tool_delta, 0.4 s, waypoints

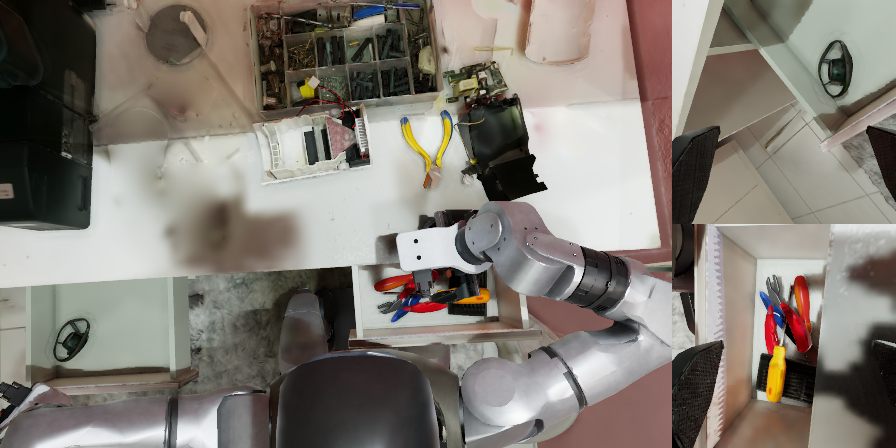R 97 666 9, -37 90 -23, -13 19 97, 81. L -483 655 -162, -40 78 48, 52 63 -57, 81. Camera 703, -5 99 11, 100 5 0

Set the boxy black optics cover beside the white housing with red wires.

R487533484487467455501 L500500500500500500501
